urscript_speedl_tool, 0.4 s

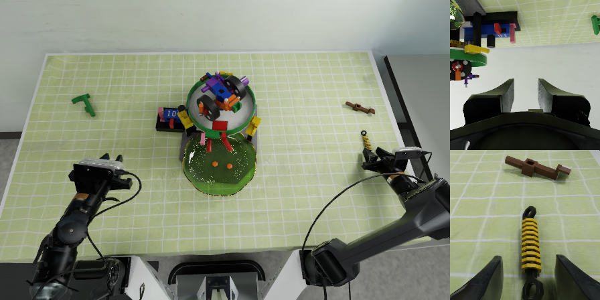R 546 843 379, -10 47 88, 100 4 9, 41. L -269 649 259, 12 42 90, -99 -1 13, 27. Camera 868, 3 91 41, 100 -3 0

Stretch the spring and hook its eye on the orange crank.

speedl(in_tool([0.000, 0.002, 0.021, 0.00, 0.00, 0.00]), a=5) # right
rq_move(151) # right
speedl(in_tool([0.000, 0.000, 0.000, 0.00, 0.00, 0.00]), a=5) # left
rq_move(185) # left
